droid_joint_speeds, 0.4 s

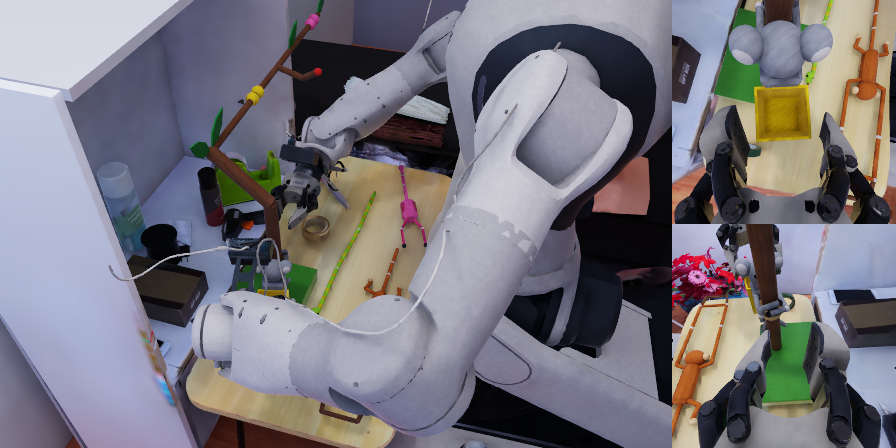R joints -49 -58 10 -61 -62 -42 -30, 410 27 159, 7 98 -16, 100 -7 -2, 34. L joints 61 -33 -23 -84 57 -42 2, 365 201 135, 14 -74 -66, -97 -24 6, 75. Camera 53 802 957, 22 -69 -69, -95 -30 0

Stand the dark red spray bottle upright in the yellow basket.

[-0.10, 0.17, 0.10, -0.31, 0.33, 0.29, 0.42, 0.49, 0.10, 0.29, -0.04, -0.18, -0.02, 0.07, 0.19, 0.40]
